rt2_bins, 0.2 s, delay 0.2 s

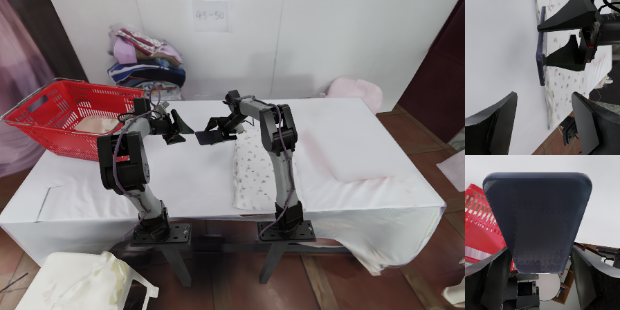R 400 58 122, 9 60 -79, -82 -41 -41, 68. L 346 153 182, 55 -68 -48, -14 -64 76, 65. Camera -338 -4 799, 68 -4 -74, -3 -100 2

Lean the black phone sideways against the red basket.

0 128 128 127 129 128 128 175 128 128 128 128 128 128 67
